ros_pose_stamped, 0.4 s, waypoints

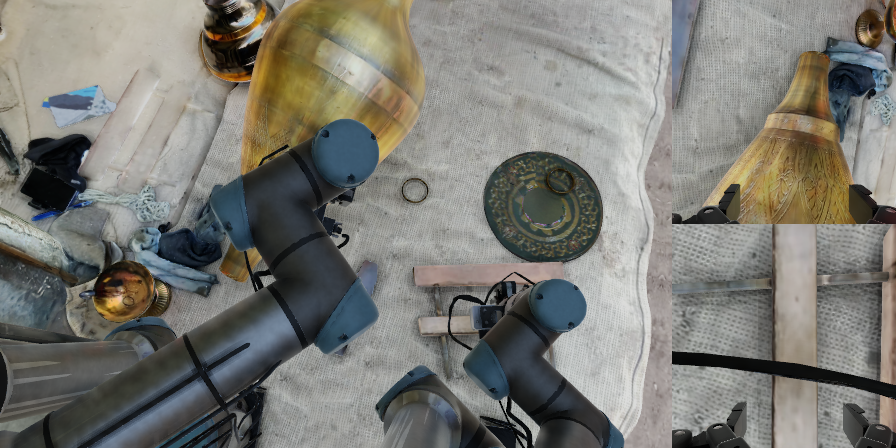R 272 -294 34, 2 0 -100, 99 15 2, 79. L 425 111 272, 20 32 -93, 8 94 34, 87. Camera 131 -29 1030, 30 9 -95, 13 -99 -5
right_pose: {position: {x: 0.2724, y: -0.2939, z: 0.0335}, orientation: {x: 0.652, y: 0.758, z: 0.008, w: 0.007}}
right_gripper: {position: 0.0795}
left_pose: {position: {x: 0.4246, y: 0.1111, z: 0.2718}, orientation: {x: 0.056, y: 0.980, z: 0.168, w: 0.092}}
left_gripper: {position: 0.0871}

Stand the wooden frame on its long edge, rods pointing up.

right_pose: {position: {x: 0.2712, y: -0.2942, z: 0.0179}, orientation: {x: 0.652, y: 0.758, z: -0.001, w: -0.001}}
right_gripper: {position: 0.0395}
